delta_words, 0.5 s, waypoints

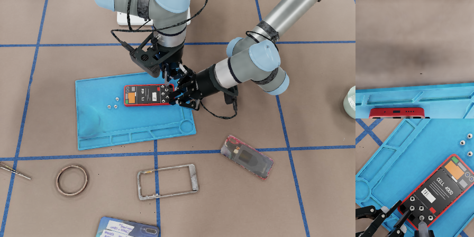R 6 706 453, -1 100 0, -76 -1 65, 15. L 25 776 416, -72 69 -5, 7 0 -100, 22. Camera 805, 5 91 41, 100 -5 0

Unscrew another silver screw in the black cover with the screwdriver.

R right 1 up 24 away 1 ccw 12 close 15 L right 2 up 24 tipaway 0 close 1
